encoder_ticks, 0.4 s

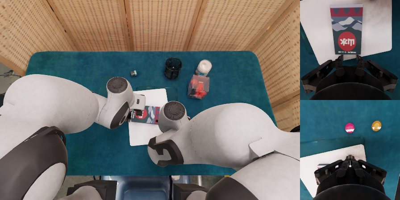R joints 21 11 3 -161 -5 172 78, 333 -95 23, 1 0 -100, -100 8 -1, 1. L joints -14 17 -6 -148 2 165 28, 415 88 29, 1 -2 -100, -100 8 -1, 47. Camera 159 -22 860, 37 1 -93, 4 -100 0
2285,2170,2080,217,1996,4008,2934,1,1887,2240,1981,369,2071,3930,2364,47

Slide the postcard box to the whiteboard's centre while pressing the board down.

2285,2193,2076,213,1993,4026,2933,0,1863,2267,1984,399,2078,3918,2338,47
